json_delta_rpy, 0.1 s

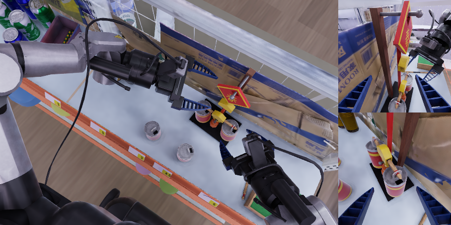R 428 -98 99, 51 61 -61, 80 -59 8, 85. L 467 40 227, 27 -94 -21, -96 -28 -2, 84. Camera 201 4 843, 25 15 -96, 52 -85 0

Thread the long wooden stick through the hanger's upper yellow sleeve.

{"right": {"grip": 0.84}, "left": {"position": {"x": -2.3, "y": -2.6, "z": 4.8}, "rotation": {"roll": 1.8, "pitch": 0.2, "yaw": -3.1}, "grip": 0.83}}
